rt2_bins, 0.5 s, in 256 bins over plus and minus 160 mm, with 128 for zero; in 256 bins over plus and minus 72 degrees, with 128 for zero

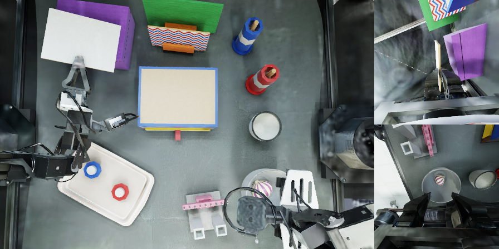R -121 -215 143, 0 0 -100, 100 -8 0, 54. L 181 216 148, 99 -12 -1, 2 27 -96, 5. Camera -5 -1 700, 8 -3 -100, 0 -100 3

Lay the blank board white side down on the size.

0 128 128 128 128 128 128 39 101 94 161 185 124 123 255
